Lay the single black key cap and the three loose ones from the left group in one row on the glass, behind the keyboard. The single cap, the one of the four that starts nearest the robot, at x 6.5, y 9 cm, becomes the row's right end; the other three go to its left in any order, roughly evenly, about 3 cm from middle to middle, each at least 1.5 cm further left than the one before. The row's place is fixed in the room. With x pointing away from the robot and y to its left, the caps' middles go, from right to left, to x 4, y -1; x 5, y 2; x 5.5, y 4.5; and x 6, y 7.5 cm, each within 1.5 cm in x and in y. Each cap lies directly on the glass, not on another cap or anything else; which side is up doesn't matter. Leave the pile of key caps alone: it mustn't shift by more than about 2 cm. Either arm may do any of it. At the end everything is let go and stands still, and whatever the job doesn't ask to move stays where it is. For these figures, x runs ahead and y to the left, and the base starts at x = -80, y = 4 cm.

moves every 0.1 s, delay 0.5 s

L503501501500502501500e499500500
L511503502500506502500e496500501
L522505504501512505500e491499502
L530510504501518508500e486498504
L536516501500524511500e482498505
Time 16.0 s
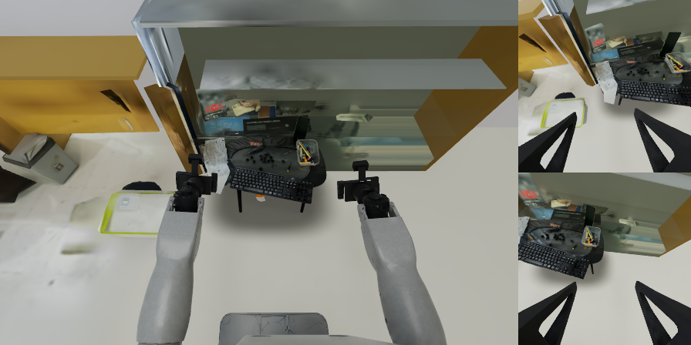C557 R585686359506564577599486504089e579651208 L446681364494561579599512498089e452651212 E500558

L540524495498529513500e478497507
L541532487495532515500e475496508
L536541477493534517500e472495508
L528550466490536519500e471493508
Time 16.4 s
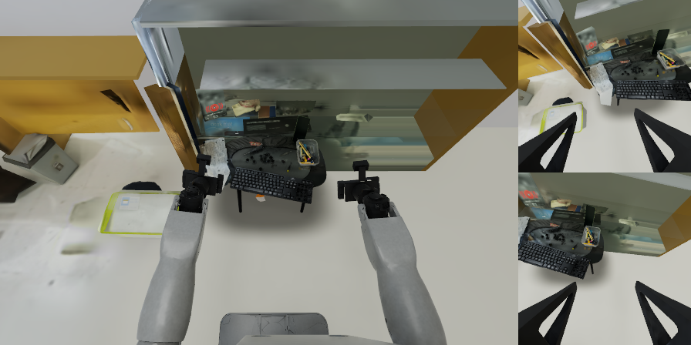C557 R585686359506564577599486503089e579651208 L453683365501560580598517486089e450650212 E500558

L516557455487536521500e471493507
L500560447485535523500e471492506
L485559442483533524500e471491506
L470554441482530524500e472491506
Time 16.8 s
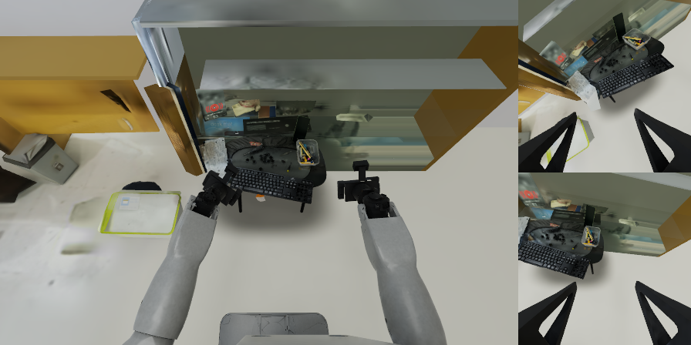C557 R585686359506564577599486503089e579651208 L473694361524566572578532445089e442649215 E500558

L459546445482527523500e475491506
L455536452484522522500e479492505
L456526462487517519500e482493504
L465517472490513514500e487494503
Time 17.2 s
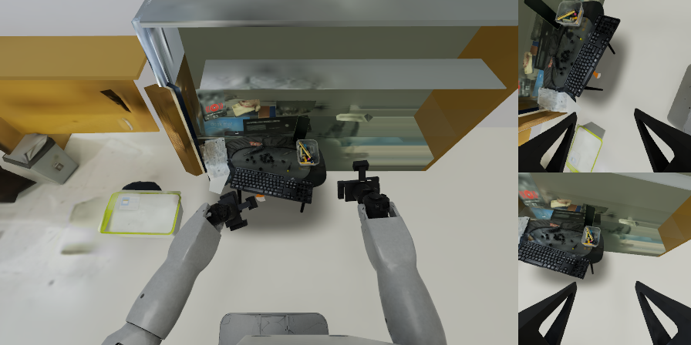C557 R585686359506564577599486503089e579651208 L481717340531586541527533410089e431646217 E500558

L477508485494507509500e493497502
L489502496497502504500e497499502
hold
hold
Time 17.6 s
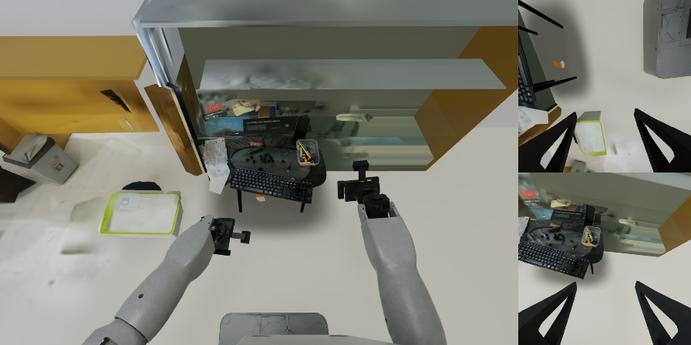C557 R585686359506564577599486503089e579651208 L465737315508599506481508402089e421643219 E500558

hold
L501500498
hold
hold
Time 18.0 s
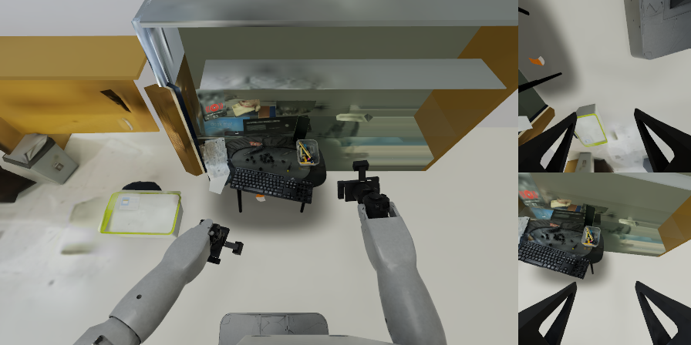C557 R585686359506564577599486503089e579651208 L459739311500600500475501403089e419642219 E500558

hold
B505500498
B510501496
B515501495
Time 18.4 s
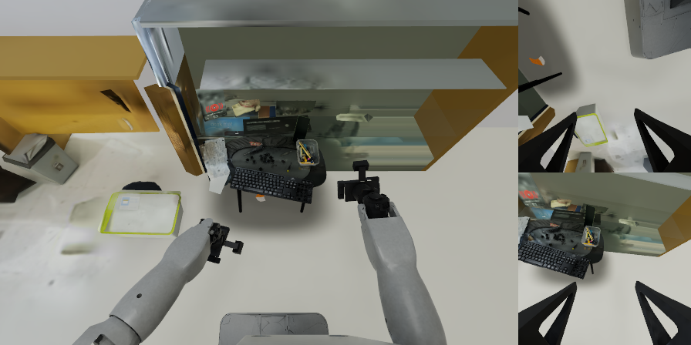C557 R585686359506564577599486503089e579651209 L459739311500600500475500403089e419642220 E500558

B518501495
B519501494
B519501494
B519501494
B520501494
B520501494
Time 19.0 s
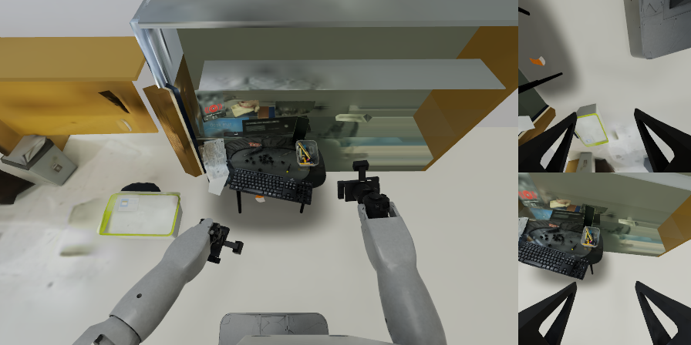C558 R586689360506564577599486504089e580653210 L459741312500600500475500403089e419644221 E500558

B520501494
B520501494
B520501494
B519502494
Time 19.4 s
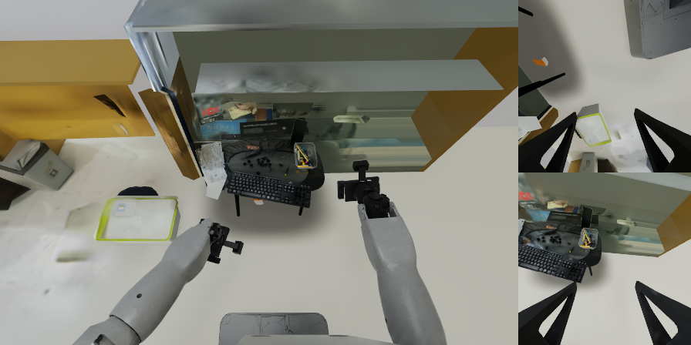C558 R583691359506564577599486504089e578656209 L457744311500600500475500403089e418647219 E500558

B519502494
B519502494
B519501494
B520501494
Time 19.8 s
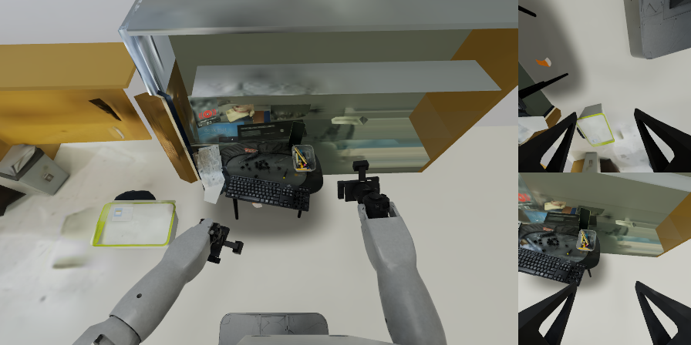C557 R584688362506564577599486504089e579652211 L457741313500600500475500403089e418643222 E500558

B520501494
B520501494
B520501494
B520501494
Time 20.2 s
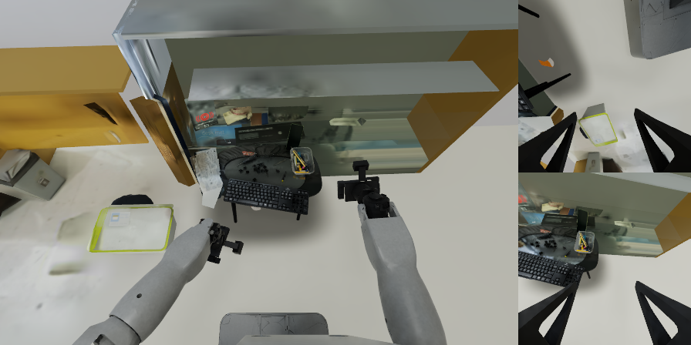C558 R585688359506564577599486504089e579652209 L458740311500600500475500403089e419643219 E500558

B519501494
B519501494
B519501494
B519500494
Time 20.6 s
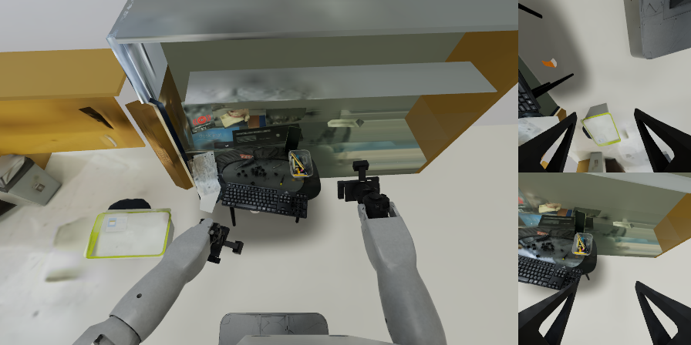C558 R590688353507564577599486503089e582653203 L463741307500600500474500403089e422644216 E500558

B520500494
B520500494
B520500494
B520500494
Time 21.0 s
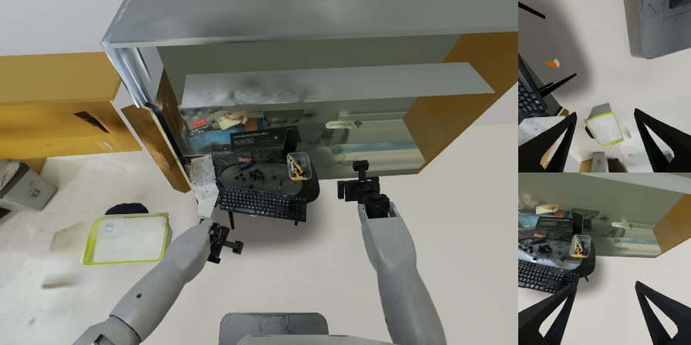C558 R586689359507564577599486503089e579654209 L459742312500600500474500403089e418645221 E500558

B520500494
B520500494
B520500494
B519500494
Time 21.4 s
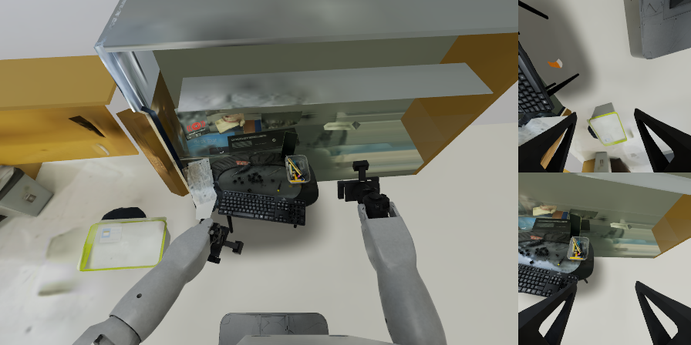C558 R581690355506564577599486504089e575655205 L454743307500600500475500403089e414646216 E500558

B519500494
B519500494
B519499494
B520499494
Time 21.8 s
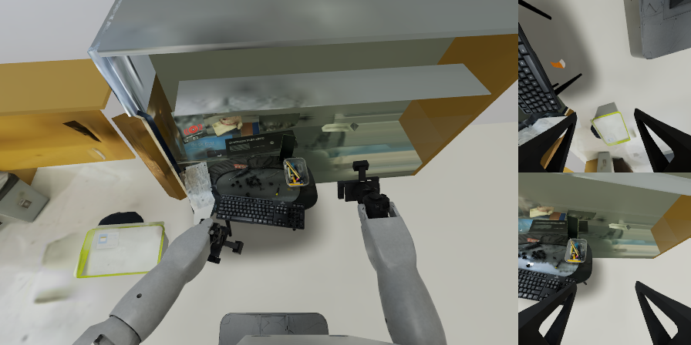C557 R587686361506564577599486504089e582650211 L460738312500600500476500403089e421641221 E500558

B520499494
B520500494
B520500494
B520500494
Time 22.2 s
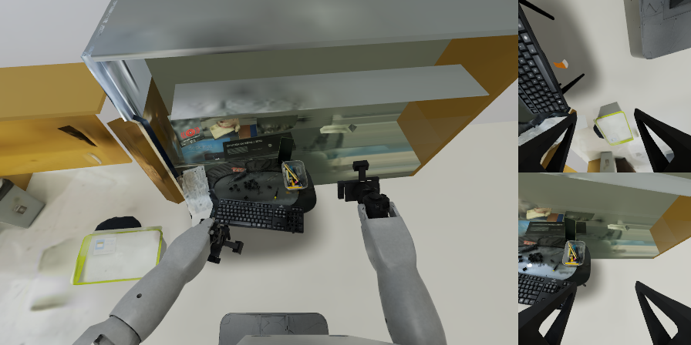C558 R586688359506564577599486503089e579652208 L459741311500600500475500403089e419643220 E500558

B520500494
B519500494
B519500494
B519500494
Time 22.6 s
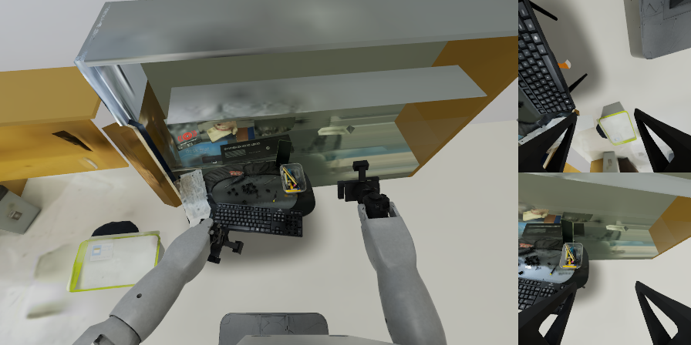C558 R588686356506564577599486503089e581651206 L461739309500600500475500403089e421642217 E500558

B520500494
B520500494
B520500494
B520500494
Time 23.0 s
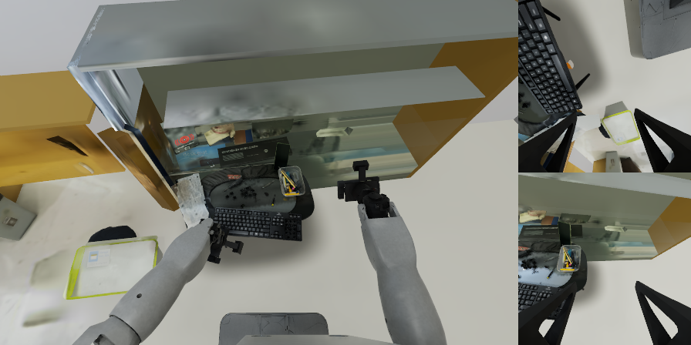C558 R583687362506564577599486504089e578652211 L456740313500600500475500403089e417643222 E500558

B520499494
B520499494
B520499494
B519500494
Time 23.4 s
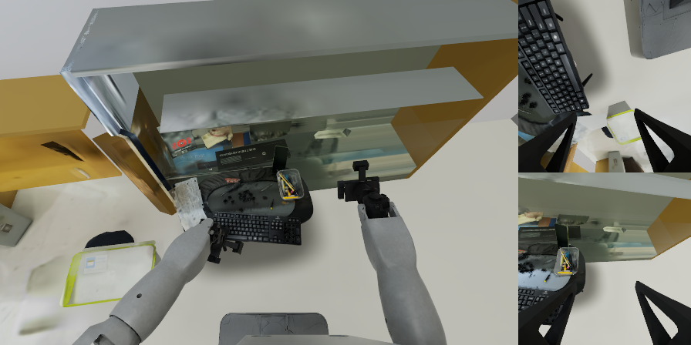C557 R587690358505564577599486505089e583655208 L461743309500600500476500403089e422646217 E500558

B519500494
B519500494
B520500494
B520500494
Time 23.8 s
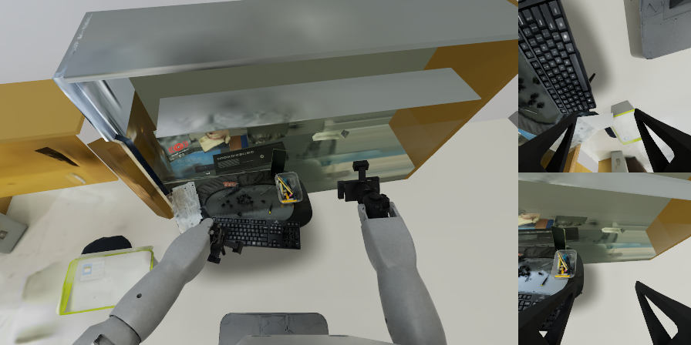C558 R585689363506564577599486504089e580653212 L459741314500600500475500403089e419644223 E500558

B520500494
B520500494
B520500494
B520500494
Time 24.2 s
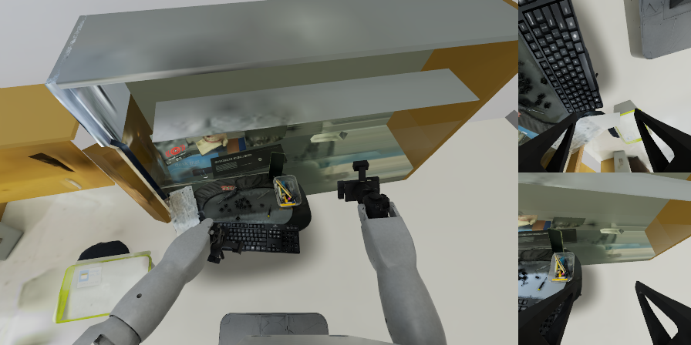C558 R589684360507564577599486502089e581649210 L461737314500600500473500404089e420640223 E500558

B520500494
B519500494
B519500494
B519500494
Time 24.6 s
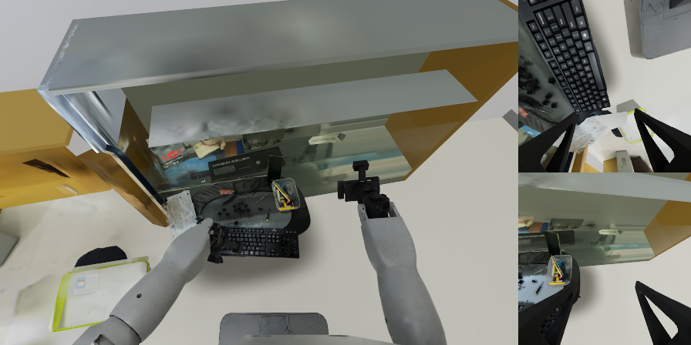C558 R586687359506564577599486503089e580651209 L459739312500600500475500403089e419642220 E500558

B520500494
B520500494
B520499494
B520499494
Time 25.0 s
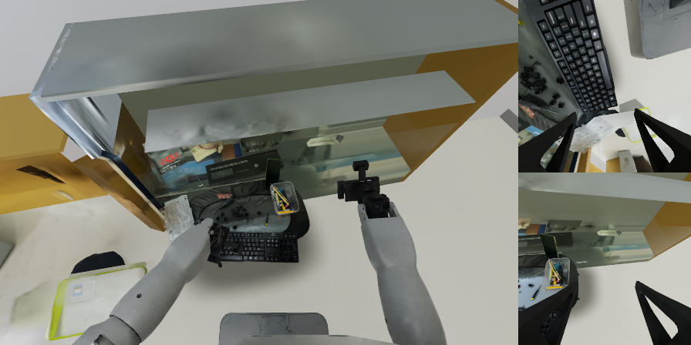C558 R583689361506564577599486503089e577654211 L456742313500600500475500403089e416645222 E500558

B520500494
B520500494
B520500494
B519500494
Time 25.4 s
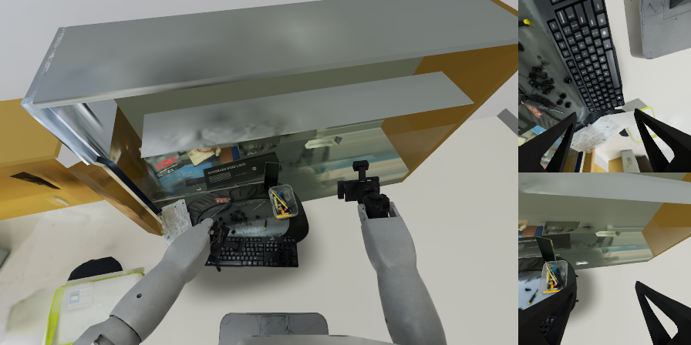C557 R584686361506564577599486503089e577651210 L457739313500600500474500403089e417641222 E500558

B519500494
B519500494
B520500494
B520500494
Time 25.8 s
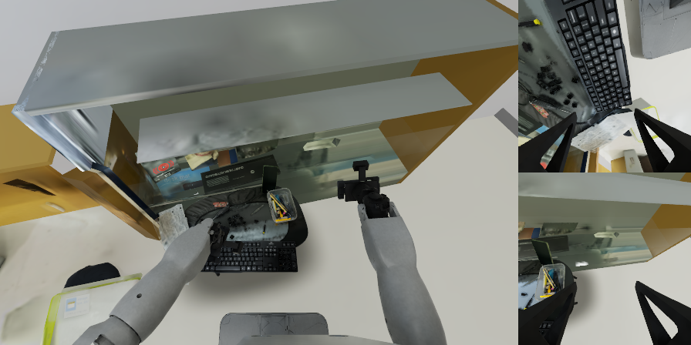C558 R588687357506564577599486504089e582652207 L461740309500600500475500403089e421643218 E500558

B520500494
B520500494
B520500494
B520500494
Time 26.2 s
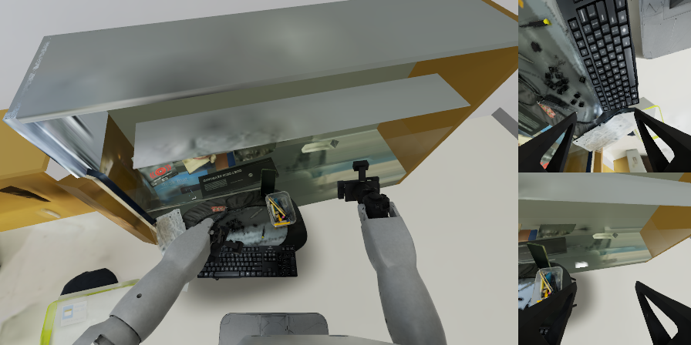C557 R585690360506564577599486504089e579654210 L458742312500600500475500403089e418645220 E500558

B520500494
B520500494
B519500494
B519500494
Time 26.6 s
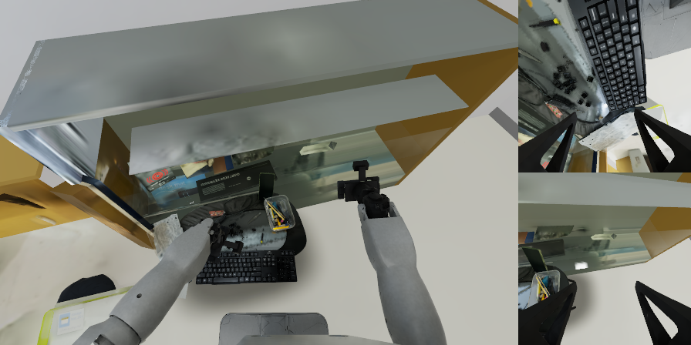C557 R583686361506564577599486504089e577650210 L456739313500600500475500403089e417641221 E500558

B519500494
B520500494
B520500494
B515499496
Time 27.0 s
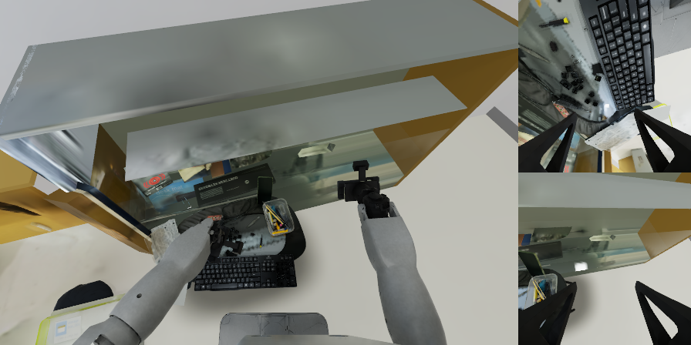C558 R584688359506564577599486503089e578653209 L457741312500600500475500403089e417644220 E500558

B510499498
B505499499
hold
hold
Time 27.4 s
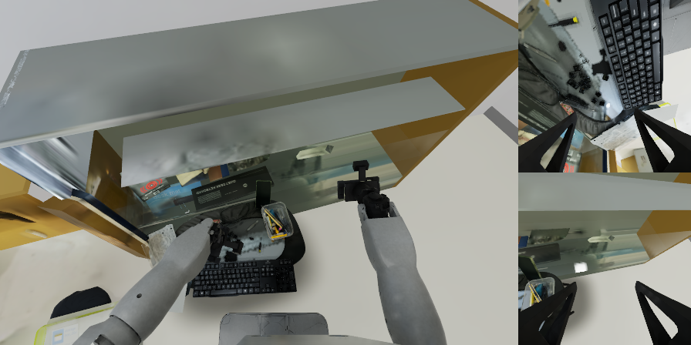C558 R584689357506564577599486503089e578653206 L457741309500600500475500403089e418644217 E500558

hold
L501512497501506500460
L503524494501512500460
L503534490499514500460
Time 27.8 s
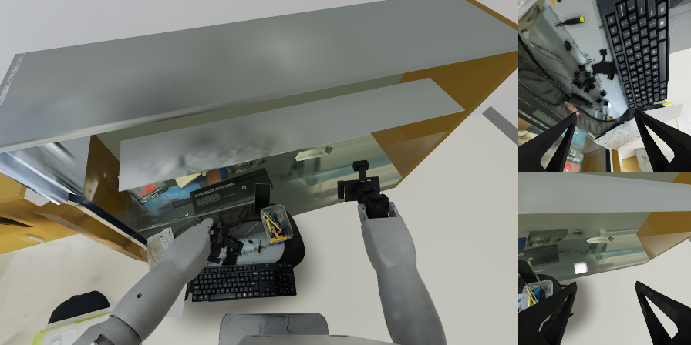C558 R586688359505564577599486505089e582653209 L459741309500600500476500403089e421644217 E500558

L502534492499513500471
L503520499501508500487
L504516501501507500500
L504518501501507500500
